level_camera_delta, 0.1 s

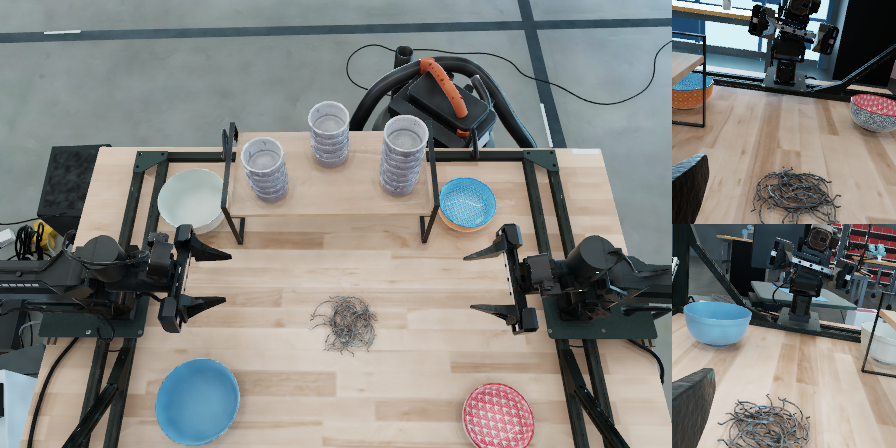R 225 830 292, -100 1 -6, -7 -14 99, 80. L -213 823 300, 100 8 0, 1 -15 -99, 80. Camera 1022, -2 90 44, 100 2 0

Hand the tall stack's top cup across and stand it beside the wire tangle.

R498497504500502497460
